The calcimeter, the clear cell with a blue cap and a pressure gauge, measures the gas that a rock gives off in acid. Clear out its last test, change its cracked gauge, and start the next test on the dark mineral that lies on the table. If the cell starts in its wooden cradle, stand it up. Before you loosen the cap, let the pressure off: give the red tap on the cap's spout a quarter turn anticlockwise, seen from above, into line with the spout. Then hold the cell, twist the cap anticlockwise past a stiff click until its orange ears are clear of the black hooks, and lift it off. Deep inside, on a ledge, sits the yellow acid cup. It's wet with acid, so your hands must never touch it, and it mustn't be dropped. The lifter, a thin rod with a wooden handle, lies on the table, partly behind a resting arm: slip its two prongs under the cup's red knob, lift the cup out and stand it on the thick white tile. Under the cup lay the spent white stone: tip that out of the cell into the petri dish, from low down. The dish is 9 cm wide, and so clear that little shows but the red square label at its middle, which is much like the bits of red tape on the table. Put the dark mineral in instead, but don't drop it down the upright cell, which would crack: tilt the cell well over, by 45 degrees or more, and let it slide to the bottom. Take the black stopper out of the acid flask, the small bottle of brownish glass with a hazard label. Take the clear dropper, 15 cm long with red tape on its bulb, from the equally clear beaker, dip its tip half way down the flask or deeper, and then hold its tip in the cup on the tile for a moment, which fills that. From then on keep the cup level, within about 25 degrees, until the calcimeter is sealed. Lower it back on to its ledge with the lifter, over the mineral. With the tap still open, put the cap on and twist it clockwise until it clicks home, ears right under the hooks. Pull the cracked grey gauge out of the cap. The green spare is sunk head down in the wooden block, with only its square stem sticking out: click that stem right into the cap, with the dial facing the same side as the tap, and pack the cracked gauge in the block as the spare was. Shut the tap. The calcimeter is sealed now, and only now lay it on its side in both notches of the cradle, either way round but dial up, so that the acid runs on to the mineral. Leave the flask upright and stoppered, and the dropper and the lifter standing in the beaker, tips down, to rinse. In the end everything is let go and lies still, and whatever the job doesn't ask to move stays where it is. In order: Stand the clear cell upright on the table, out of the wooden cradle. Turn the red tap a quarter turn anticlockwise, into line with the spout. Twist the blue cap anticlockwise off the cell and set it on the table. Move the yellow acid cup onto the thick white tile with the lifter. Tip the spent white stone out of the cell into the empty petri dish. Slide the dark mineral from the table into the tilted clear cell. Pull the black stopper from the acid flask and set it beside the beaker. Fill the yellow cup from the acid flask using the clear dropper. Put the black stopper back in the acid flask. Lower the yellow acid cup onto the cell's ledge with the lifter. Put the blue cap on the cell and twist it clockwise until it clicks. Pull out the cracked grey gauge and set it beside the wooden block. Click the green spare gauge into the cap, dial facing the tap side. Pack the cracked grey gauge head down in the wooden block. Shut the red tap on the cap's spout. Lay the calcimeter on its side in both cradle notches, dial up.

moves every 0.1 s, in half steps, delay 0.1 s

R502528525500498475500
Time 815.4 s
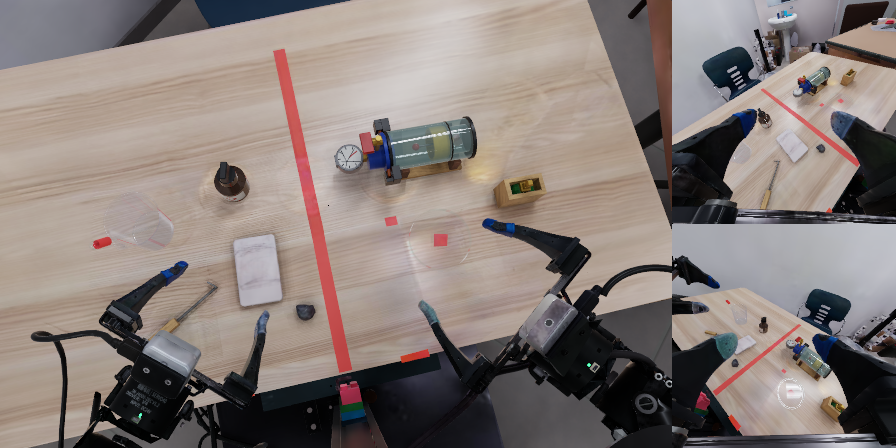C578 R528624269426517565562482576094e586597191 L472636263545526586585516450094e447605168

R502556550499496452500
R502564565501494441500
R504566564501496441500
R504566564499496441494
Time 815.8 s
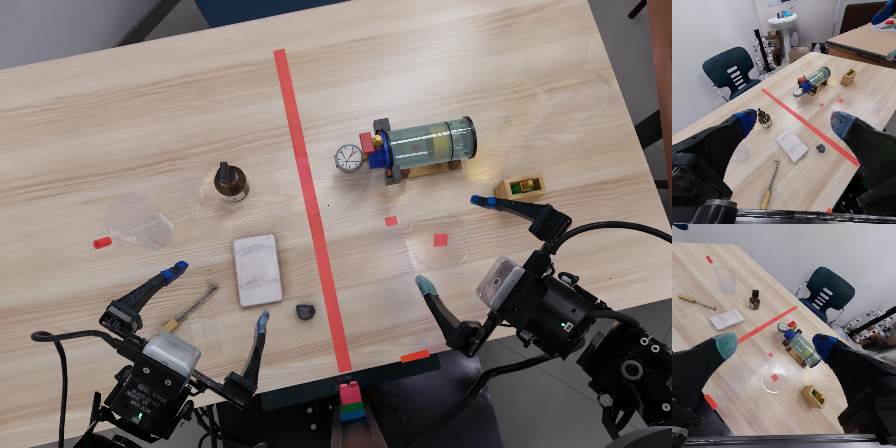C578 R528635278434541563552464578094e588603200 L472636263545526586585516450094e447605168

R504566564498496442494
R505566566499494441493
R505566566499494441500
R507568565499494441500
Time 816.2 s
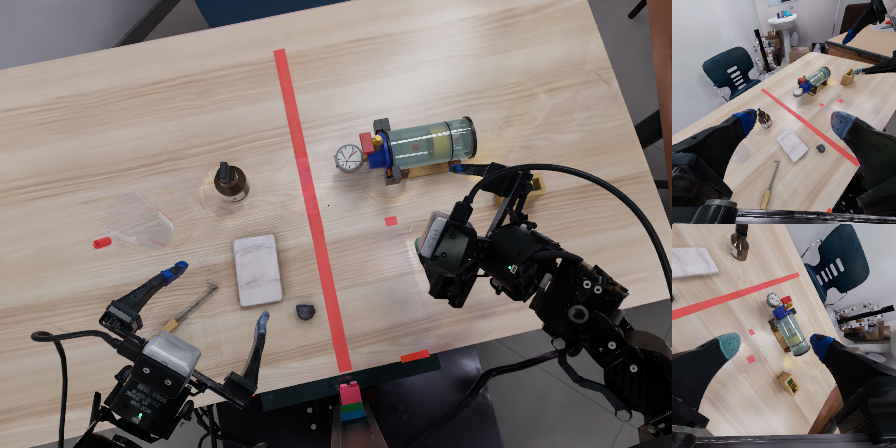C578 R530651293459568560527446580085e586614220 L472636263545526586585516450094e447605168

R505568566498496442500e460528595
R504570564498496442500e454520595
R509568566499496439500
R508570563497496440500
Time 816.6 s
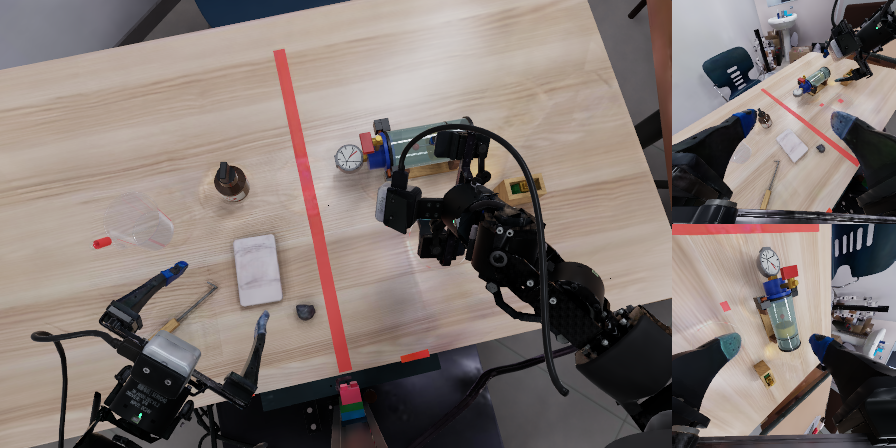C578 R531662304484579560504440580085e578619236 L472636263545526586585516450094e447605168

R508570563497496440500
R506544538496498463500e456496552
R506520511496500487500e489492525
R509502501
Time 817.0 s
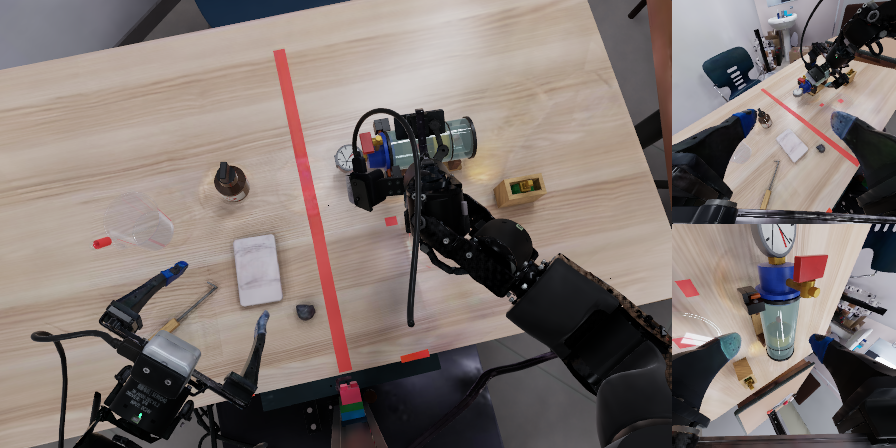C578 R530672313507581558484443581085e566621247 L472636263545526586585516450094e447605168

R509500501
R504500501
hold
hold
hold
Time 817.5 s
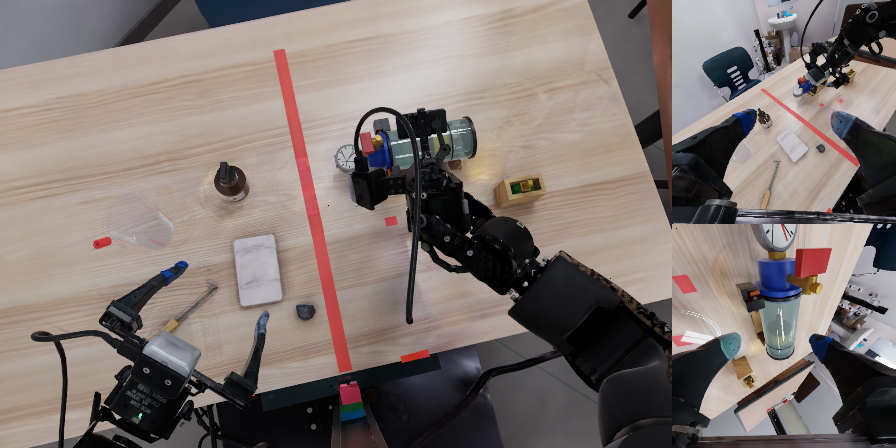C578 R531672313508581558483444581085e566620248 L472636263545526586585516450094e447605168

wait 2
R504516511500500500494
R506530523502500499494
R506524517
R500520513
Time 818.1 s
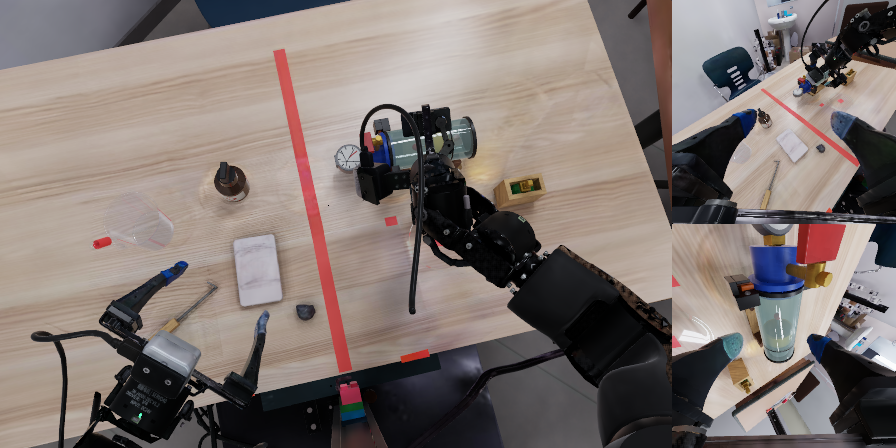C578 R534675316510580559483443581080e566620250 L472636263545526586585516450094e447605168

R497520516e490490522
R501522516499502498500e489488525
R502516512
R503512509
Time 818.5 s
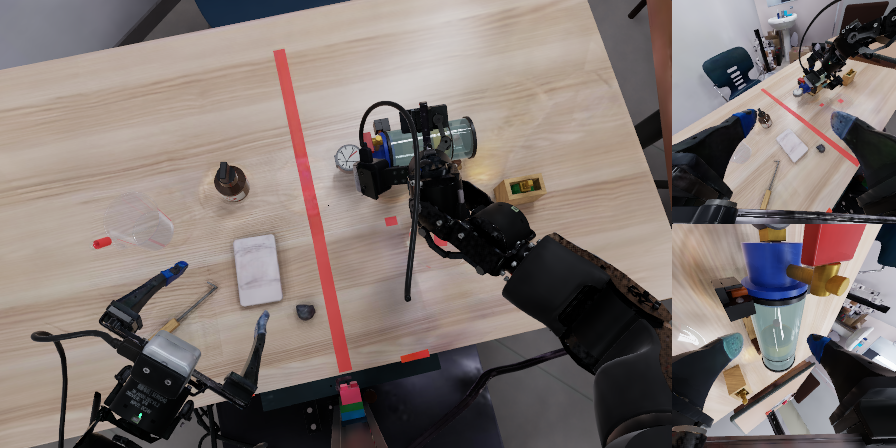C578 R534679319510580559483443581080e564619253 L472636263545526586585516450094e447605168

R494512508
R497512509
R499512509
R499512509
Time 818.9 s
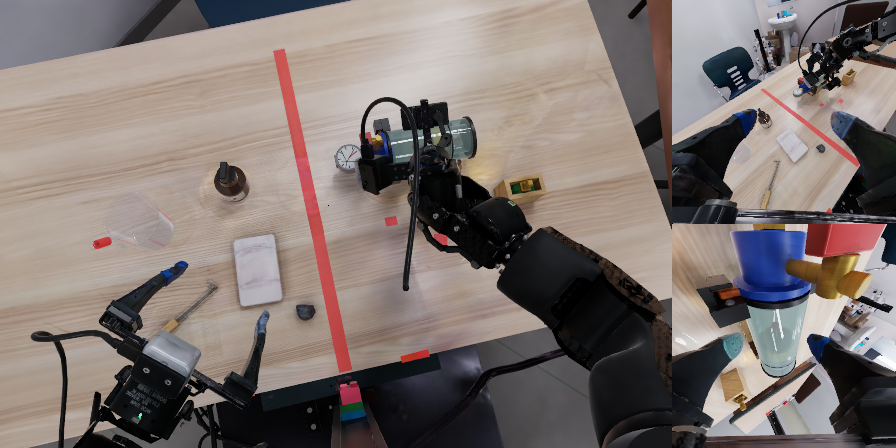C578 R534681321511581558483444581080e562618254 L472636263545526586585516450094e447605168

R498510507
R497506503
R496502501
R494500500502498499460
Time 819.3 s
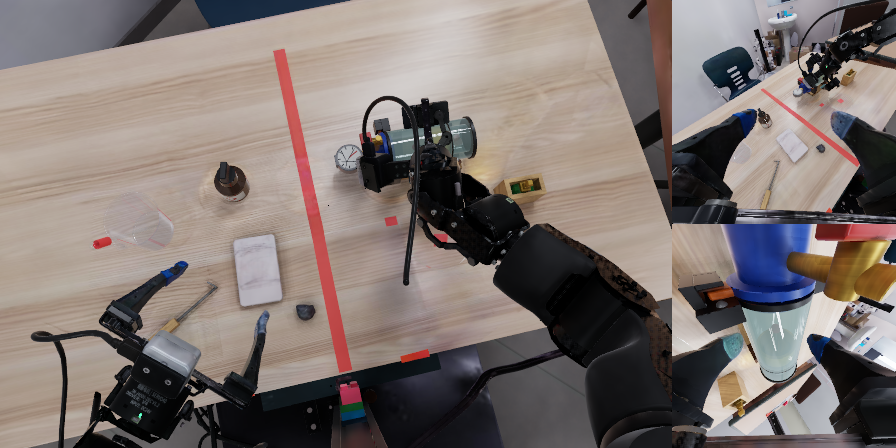C578 R535683322511581558483444581080e561618255 L472636263545526586585516450094e447605168

R494500500502498499460
R494500500500498500460
R495502497498498501460
R496500499500500500460
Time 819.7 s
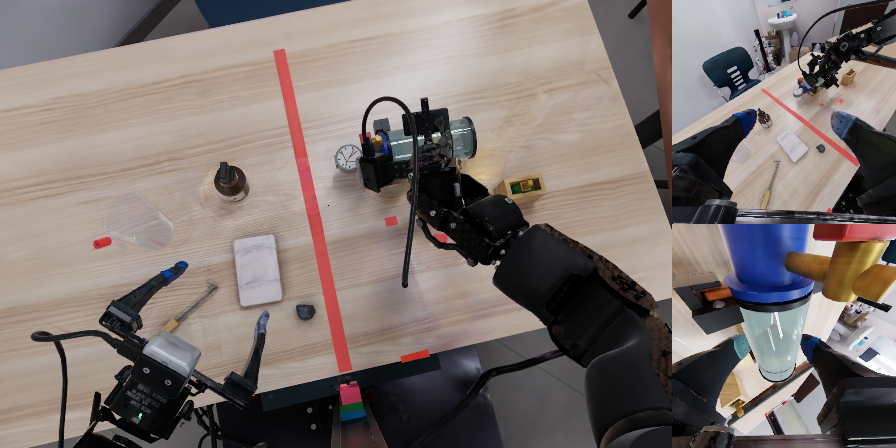C578 R535683322511580559483443580060e561618255 L472636263545526586585516450094e447605168

R496500499501500502460
R496500499
R496500499
R496500499
hold
R497480499
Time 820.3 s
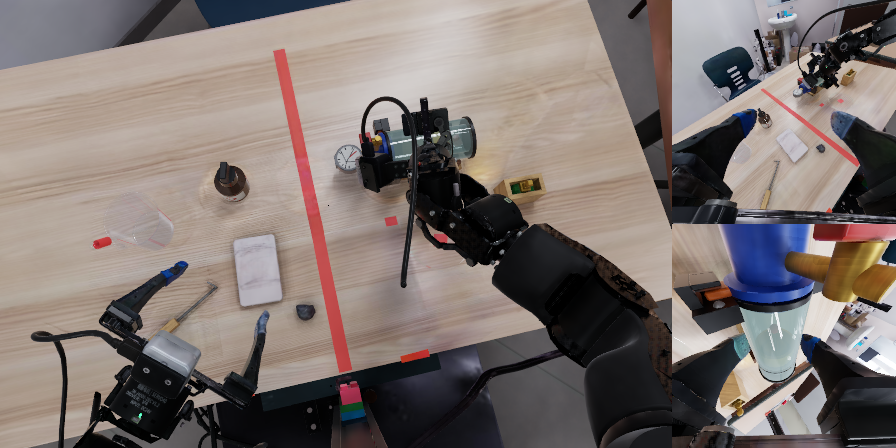C578 R535683322511580559483443580060e561618255 L472636263545526586585516450094e447605168

R497456499
R499424503
R506394517507502502490
R490404501504502524490
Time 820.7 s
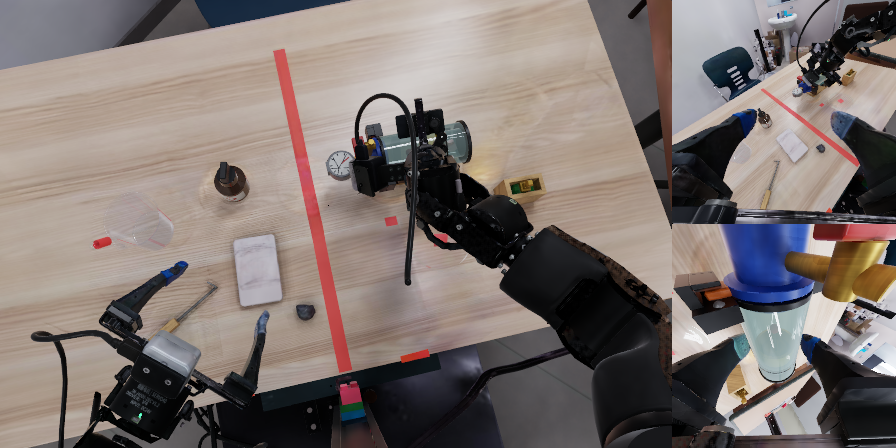C578 R532674319508583555483447583060e566617254 L472636263545526586585516450094e447605168

R467426477499498547490e562476490
R455452458494496557490e564476483
R457464459494498557490
R451474461492500559490
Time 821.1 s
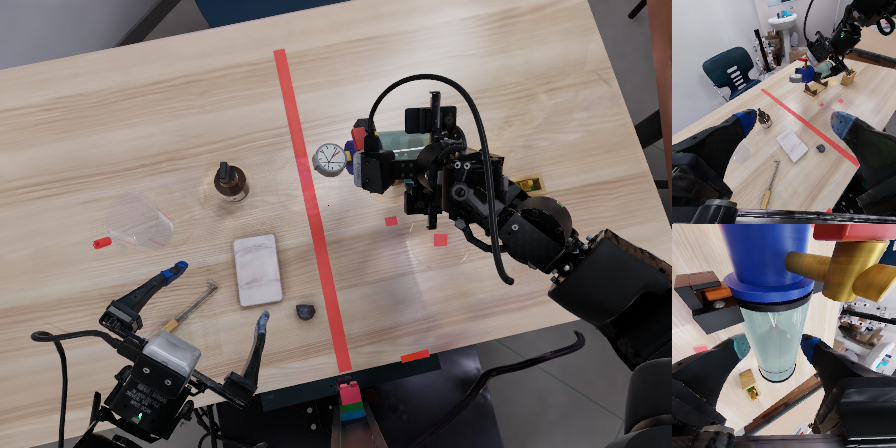C578 R525666312481585549498450586060e575614251 L472636263545526586585516450094e447605168

R448476465491500562490
R446482465489502563490
R444488466489502561490
R444494466487502561490
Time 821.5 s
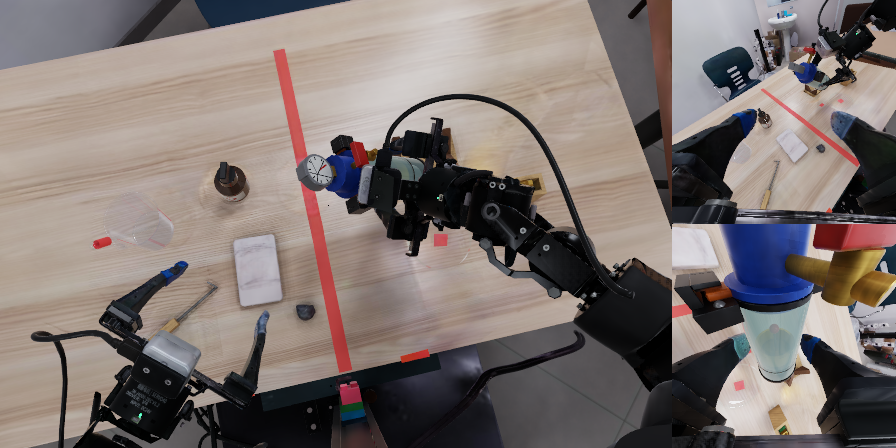C578 R513664302445573540517462591060e580615245 L472636263545526586585516450094e447605168

R449500468485500562490
R449500468485498564490
R454504469485498562490
R457514466486496559490
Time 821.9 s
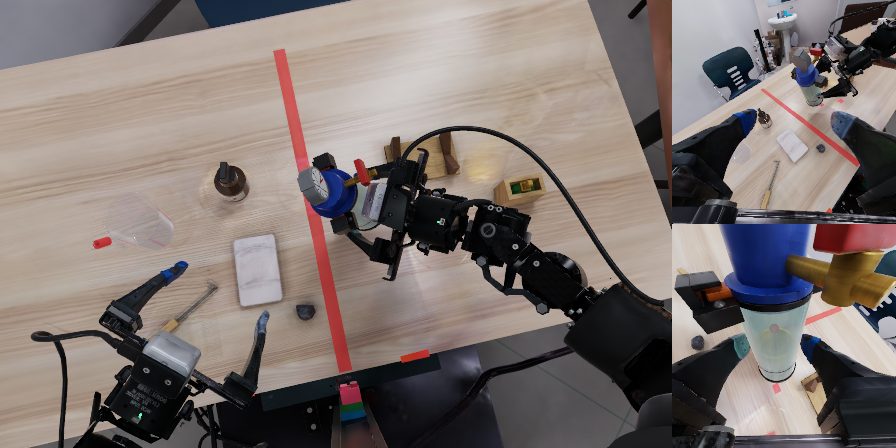C578 R502665294418547532527482595060e577619240 L472636263545526586585516450094e447605168

R459520465485496558490
R477534482490498535490
R492542503497502516490
R501522515500504506490
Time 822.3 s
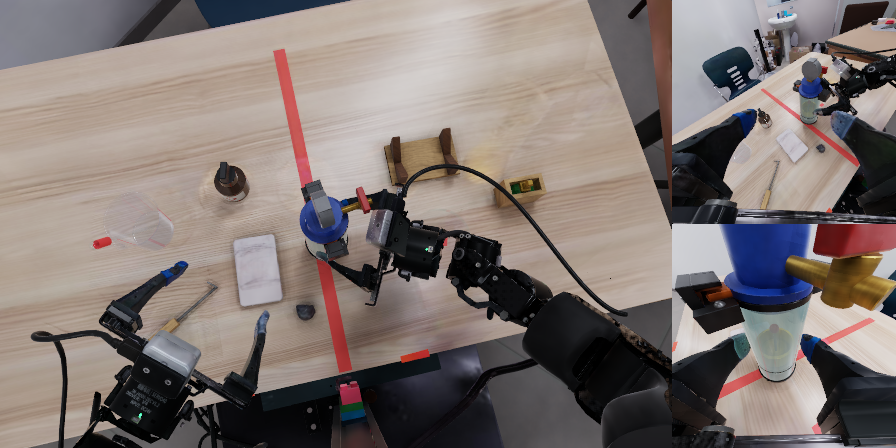C578 R495672286406523526526499597060e568623240 L472636263545526586585516450094e447605168

R501500515
R498484513504500505490
R496482512504500507490
R497484511504502505490
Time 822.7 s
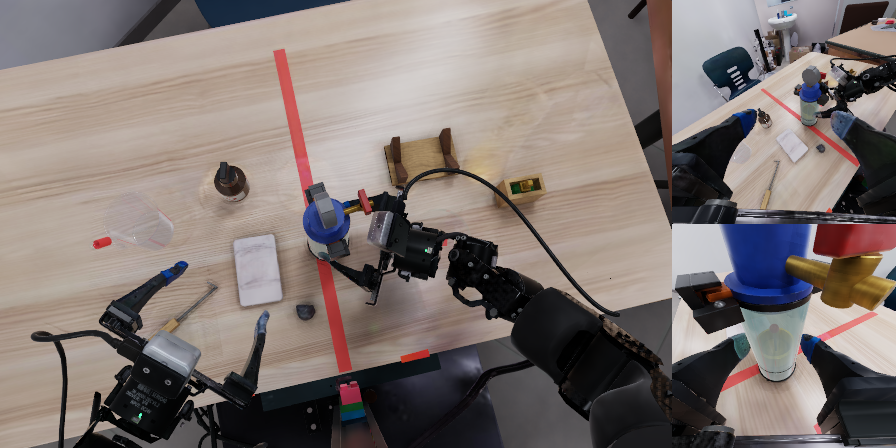C578 R495674287406522526527500596060e565624242 L472636263545526586585516450094e447605168

R498490507
R499492504
R501496504
hold
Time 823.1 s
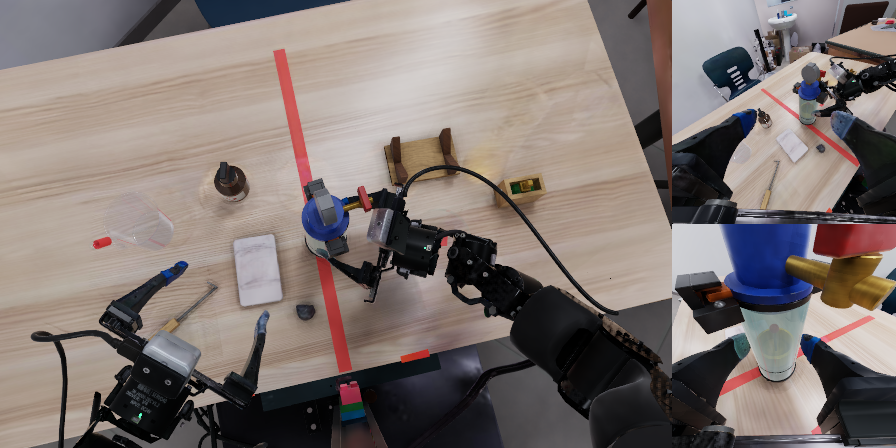C578 R495673288406521527527499596060e564624242 L472636263545526586585516450094e447605168

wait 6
R501508502
R503516503499498498490
R501522502500498494490
R500520500500498494490
R497518499
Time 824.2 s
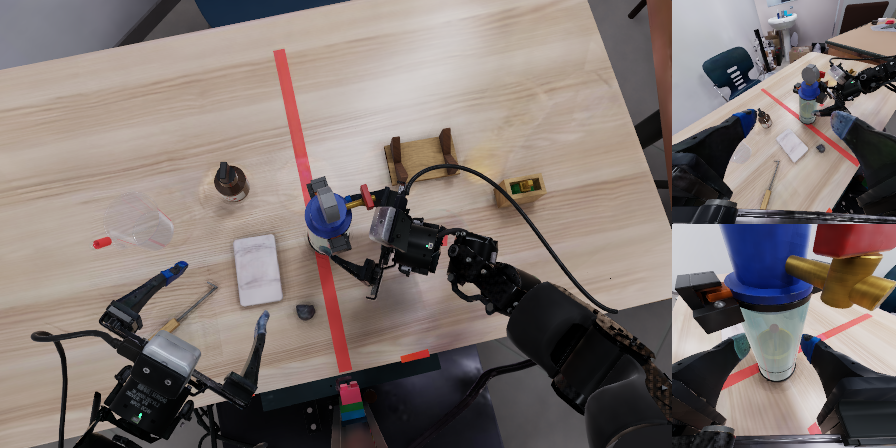C578 R496675289406521527528499596060e563624243 L472636263545526586585516450094e447605168

R497518499
R497518499
R499512498
R497506499
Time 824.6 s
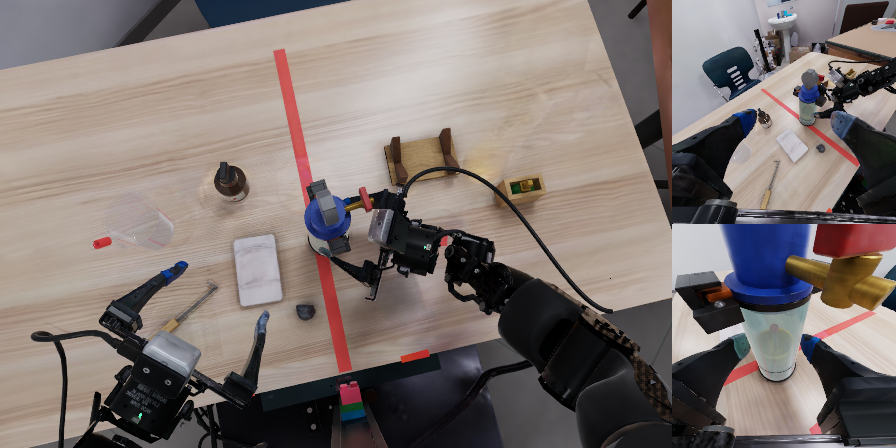C578 R496678288406522527527499596060e560624244 L472636263545526586585516450094e447605168

hold
hold
hold
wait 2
R499504498
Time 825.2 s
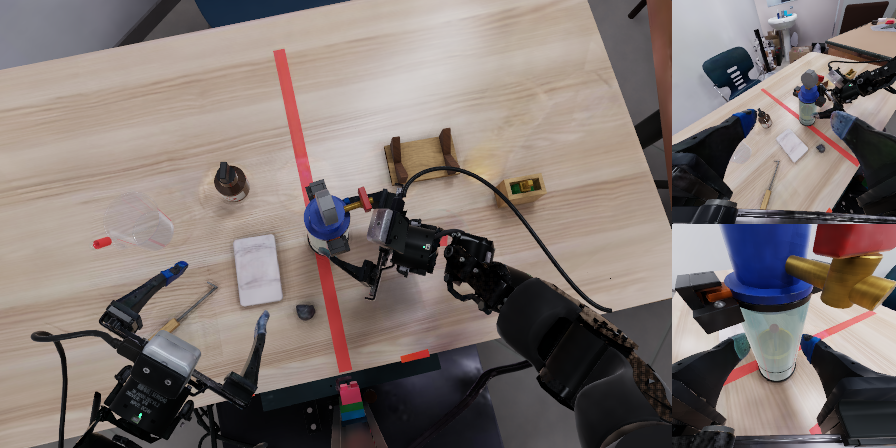C578 R495678288406522527527498596060e560624245 L472636263545526586585516450094e447605168

R502504499
hold
hold
hold
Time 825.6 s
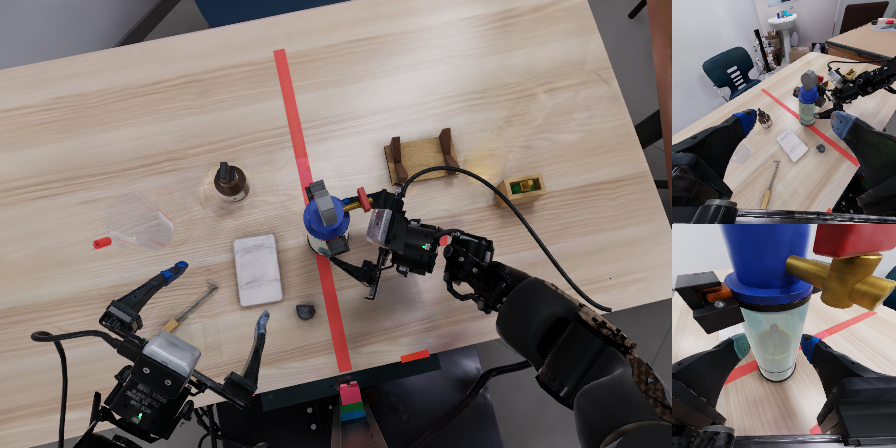C578 R495678289406522527527498596060e559624245 L472636263545526586585516450094e448606169

hold
R500502500500498500524 L524534509503502495500
R500502500500498500524 L546570518503504489500
R502502499499500498521 L554592524501504485500
R506514492496500495500 L550592530503504484500
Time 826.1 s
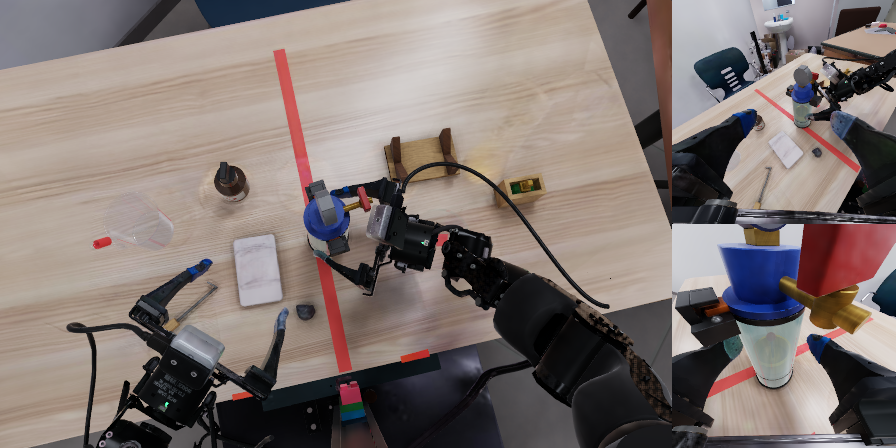C578 R494676290406519527527497596081e559624246 L478644265548522585585513448094e450612173

R504510492 L544592536504504482500
R506508498 L541594541506504481500
R547496489499500496500 L539592548504504480495
R586482480498500494500 L541592554501504478495
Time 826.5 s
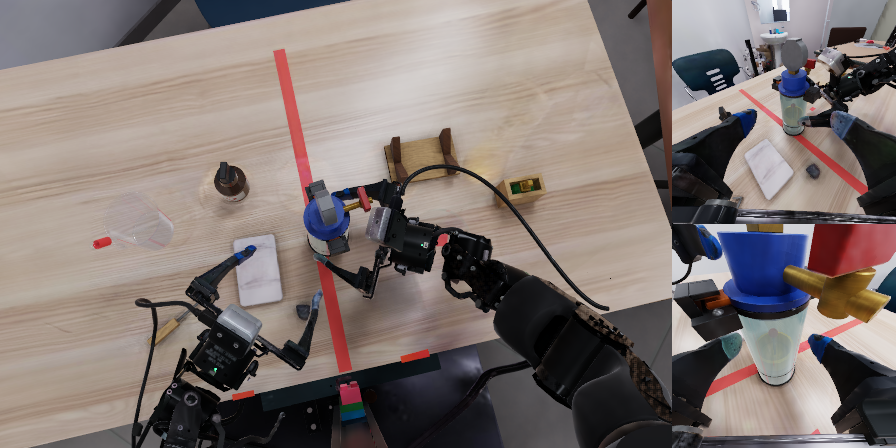C578 R495677289406520526526498596083e561623244 L487661273553511584584505446093e456624185

R608468489498502475482 L524556534500502487500
R595452500500500462482 L508524512
R570428513498494456468e605422493
R559422520494492449478e585414514
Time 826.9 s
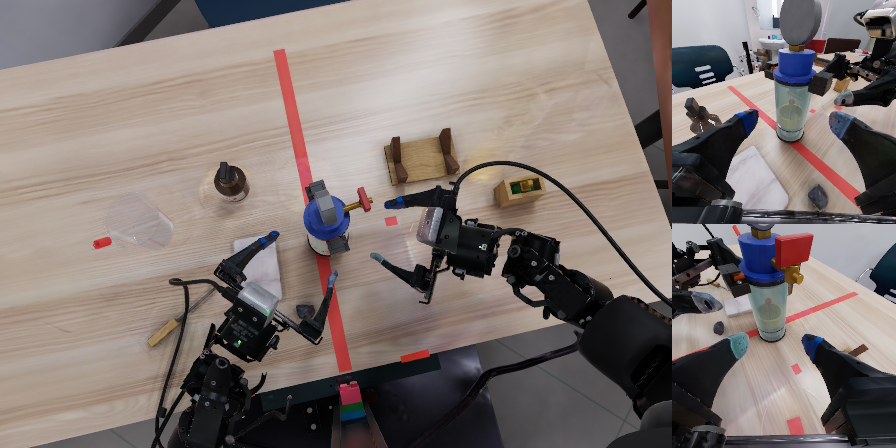C578 R516672288413541527528496596061e581616239 L492670279555506583584499445090e461629197

R527420523489490449467
R504420524485490448477 L501502497
R478420528486490450474
R469430527489488447485
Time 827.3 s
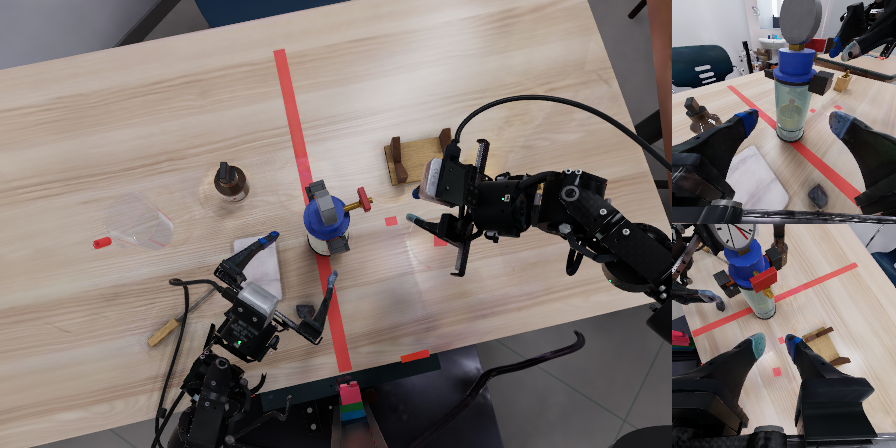C578 R524657294440578516522498597017e587604247 L492670279555507583584499445090e461629197

R451440523489488449482e432494594
R442448521489490447489e410484604
R463468516496494468500
R488488508501498491500
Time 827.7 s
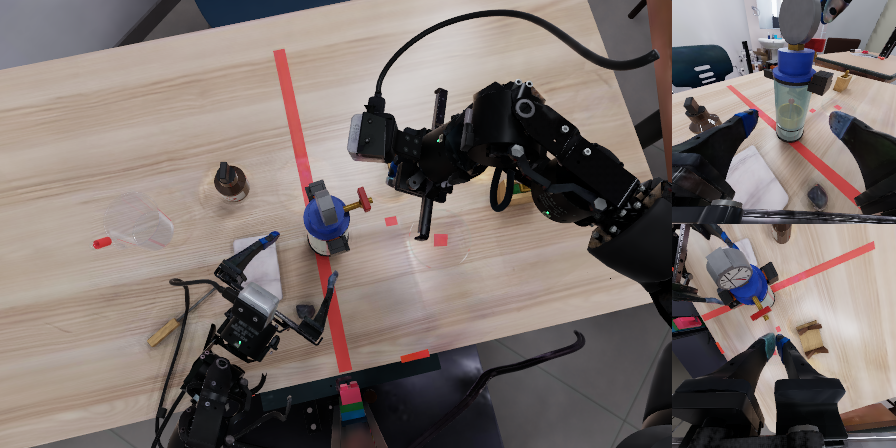C578 R515647297464593507515499599000e578603261 L492670279555507583584499445090e461629197

R511506501
R506506500
hold
hold
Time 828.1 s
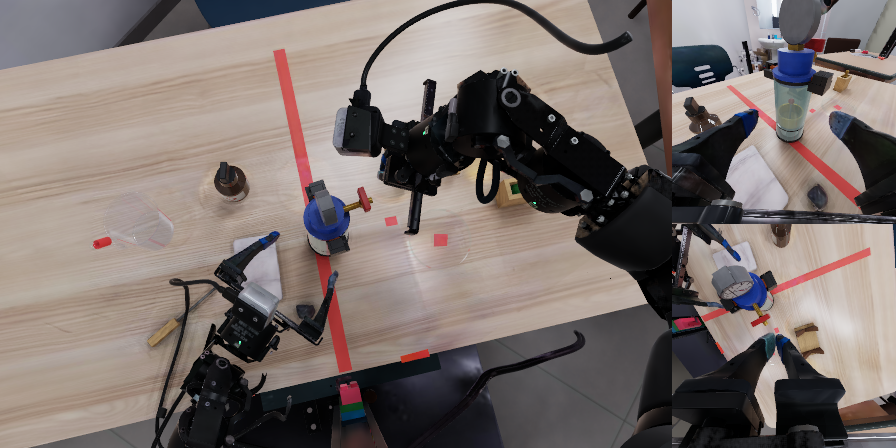C578 R514647298467594507514498599000e575602263 L492670279555506583584499445090e461629198

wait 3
R500510500 L509502514
R501518502 L518504528
R498522501 L524502541500498500492
R498520501e500492506 L525502538501498502492
R495514497e501488508 L516502524
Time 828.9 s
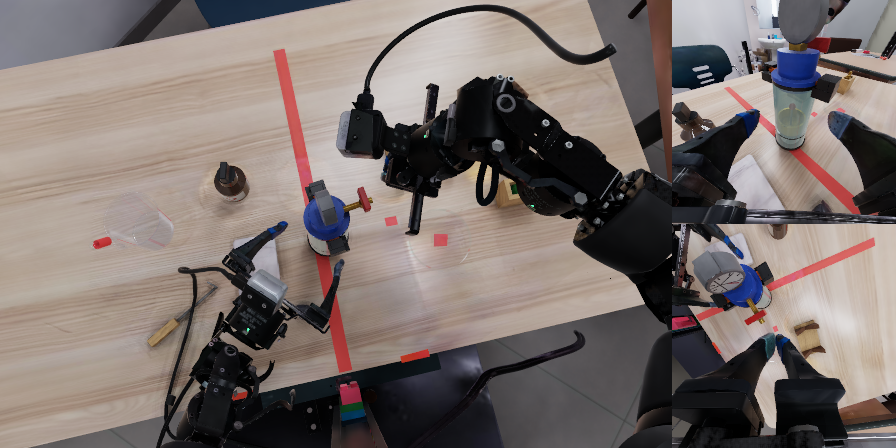C578 R515651297468594506515498599000e576603263 L496670284555506583584500445083e463630202

R499508503 L513504519
R500506506 L511506520
R499508504 L513502521
R499506503 L510502518
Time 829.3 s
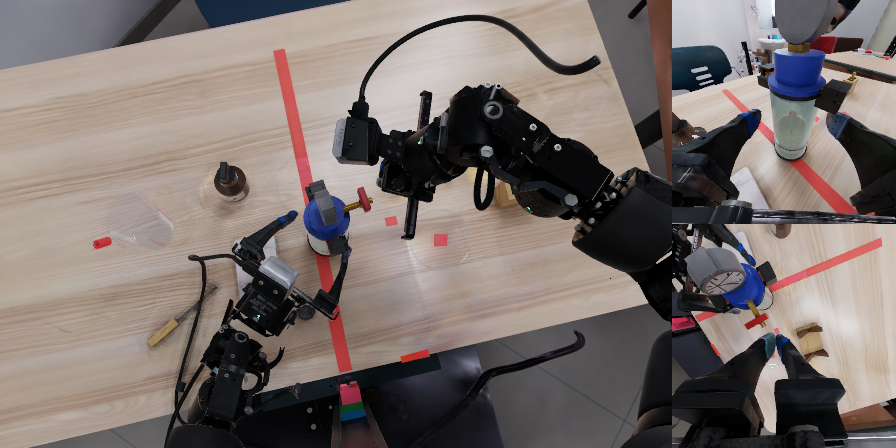C578 R515653298468594507515498599000e575602263 L497671287555506583584500445082e464631205

R498504501499500498500 L508502512
R497510499 L504502507
R496512499e497494505 L503502503
R498514501e499492504 L503502501
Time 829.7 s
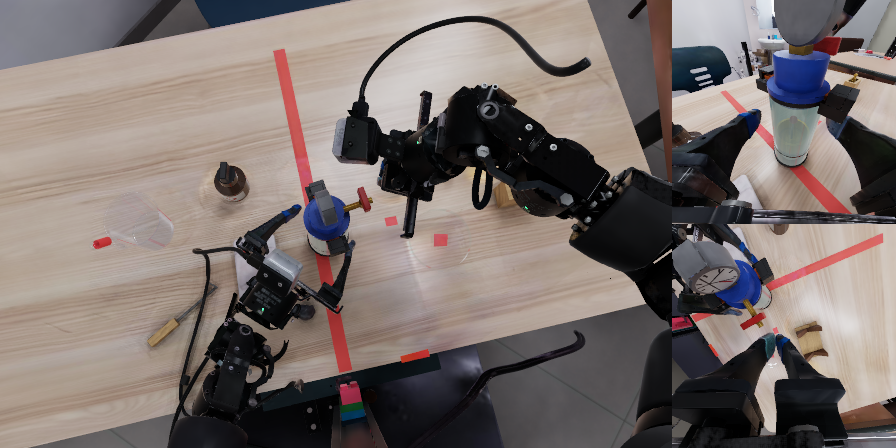C578 R515655298469595507515498599000e575602263 L498671289555506583584500445082e465631207

R499506503
R499498504 L501502502498500501460
R499496503 L501500502498500501460e491498503
R497496503 L501498502500500500460
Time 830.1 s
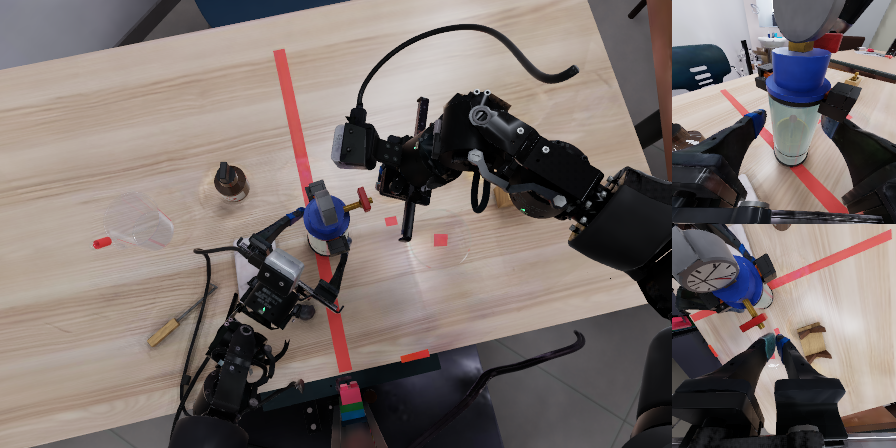C578 R515657297469595506515499599000e575602264 L499671289554508584584500446065e465631207

R497496503 L500498500500502500460
R497496503 L500498500500500500460
L500500500500500500460
hold
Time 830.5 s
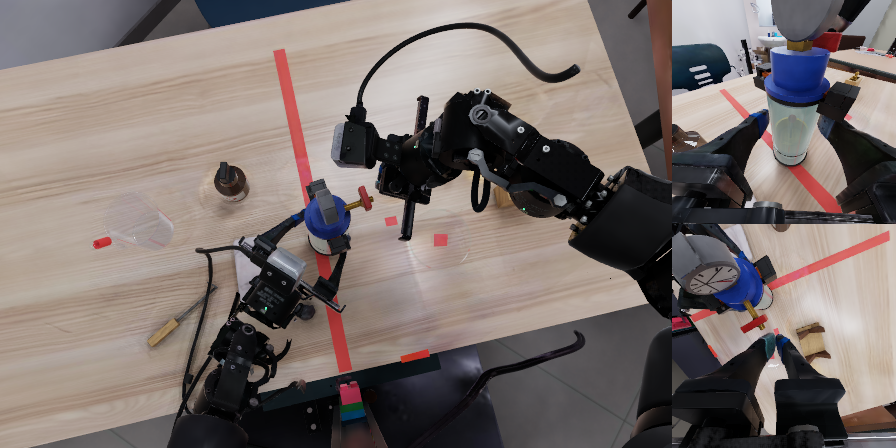C578 R515656298469595506515498599000e575602264 L499672289554508583584500445060e465631207

hold
hold
hold
hold
R492500501
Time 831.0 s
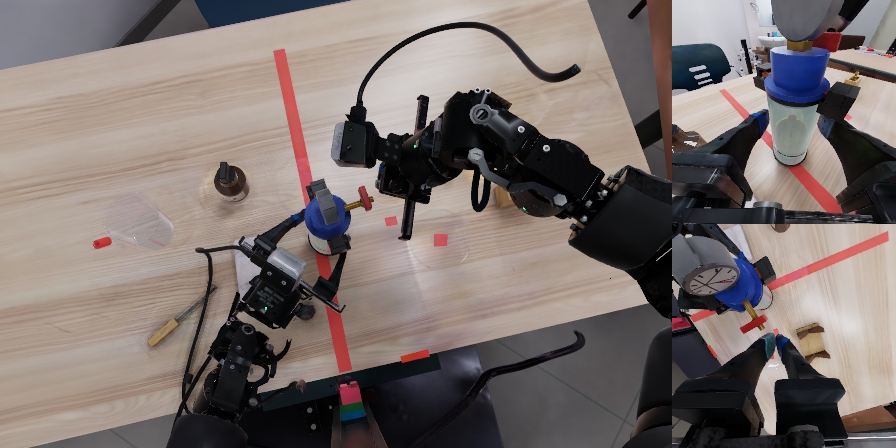C578 R515656298469595506515498599000e575602264 L499672289555508583584500445060e464631207

R485498499501498502500
R478498499
R478500499
R478500499
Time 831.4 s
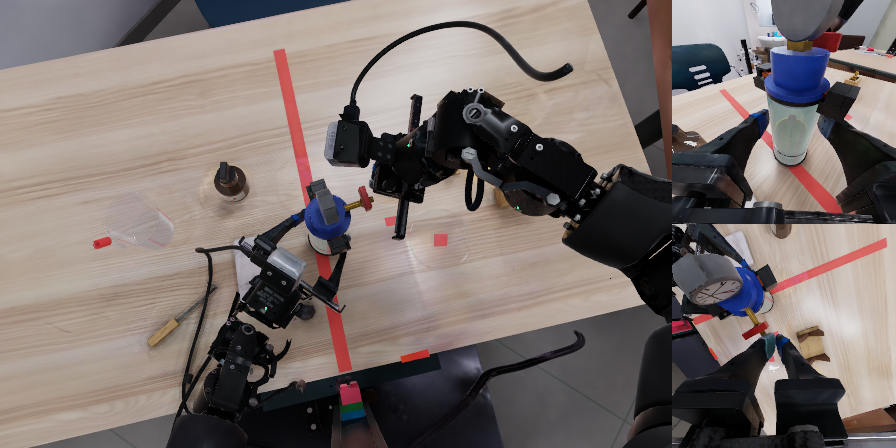C578 R512656298467594506515498599000e573602265 L499672289555508583584500445060e464631207

R480500496
R480500496
R479500494
R482502491
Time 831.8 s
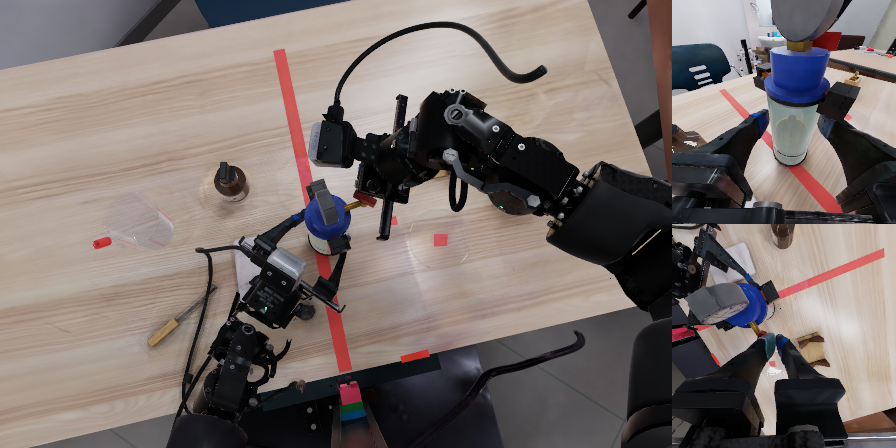C578 R508656298467594507515498599000e570603266 L499672289555508583584500445060e464631207

R485502488
R491502486
R496500482
R496500487
